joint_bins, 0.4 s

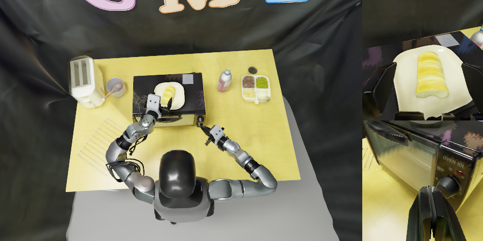R joints -13 -78 19 -31 65 1 11, 284 -104 180, 66 70 -27, 72 -69 -1, 0. L joints -77 61 -33 -13 -101 41 41, 399 79 286, 89 -34 -30, -35 -94 3, 76. Camera -22 -5 1149, 34 0 -94, -2 -100 -1

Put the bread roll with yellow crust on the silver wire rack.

128 128 128 128 128 128 128 0 115 131 115 129 118 126 138 238
